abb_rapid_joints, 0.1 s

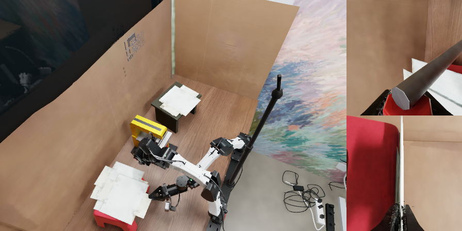R joints 65 141 105 33 22 -91, 363 348 210, 73 68 -1, 0 2 100, 2. L joints -4 104 112 -47 -2 87, 513 218 335, 77 -3 -64, -64 1 -77, 29. Camera 106 617 1367, 26 -55 -79, -90 -43 0
T_ROB_R: MoveAbsJ [64.7,141.2,105.4,32.8,22.4,-90.5], vmax, fine, tool0;
T_ROB_R: g_MoveTo 2.0;
T_ROB_L: MoveAbsJ [-4.0,104.4,112.1,-46.8,-1.6,87.5], vmax, fine, tool0;
T_ROB_L: g_MoveTo 29.2;

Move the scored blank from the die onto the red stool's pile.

T_ROB_R: MoveAbsJ [64.0,143.4,107.5,33.4,22.3,-89.8], vmax, fine, tool0;
T_ROB_R: g_MoveTo 0.0;
T_ROB_L: g_MoveTo 28.1;
